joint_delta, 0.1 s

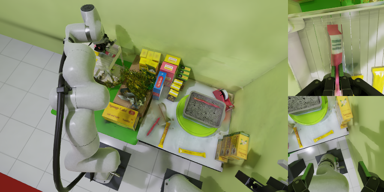R joints -14 -75 -10 -138 -9 79 -4, 149 -369 506, 25 -7 -97, -26 -96 0, 91. L joints 19 31 5 -81 -3 112 127, 654 521 237, 1 0 -100, -98 18 -1, 10. Camera 107 26 1134, 33 12 -93, 34 -94 0

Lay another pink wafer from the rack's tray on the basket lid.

L501494500534501457498499
